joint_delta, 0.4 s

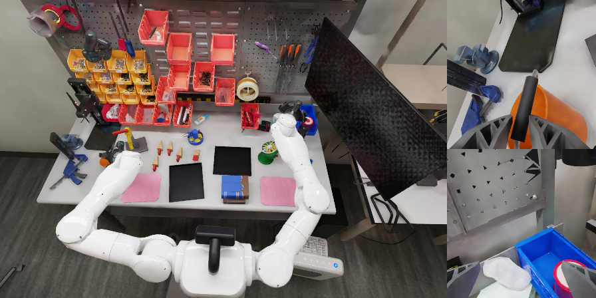R joints 9 -54 7 -60 115 23 -58, 756 -356 281, 82 -38 -42, -46 -88 -11, 66. L joints -63 -15 67 -102 -114 48 61, 484 587 150, 46 66 -59, 27 -74 -62, 13. Camera -113 -34 1198, 54 3 -84, 7 -100 1

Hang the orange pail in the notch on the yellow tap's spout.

R500500500500500500500499 L227402701493548609273487
